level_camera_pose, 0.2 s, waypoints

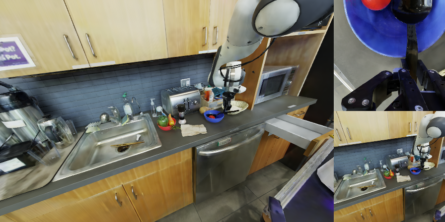R 395 393 705, 0 100 5, 23 -5 97, 19. Camera 600, -5 43 90, 99 12 0
R599598426500600505523495597019

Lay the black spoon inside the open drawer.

R600599426501600506523494597000
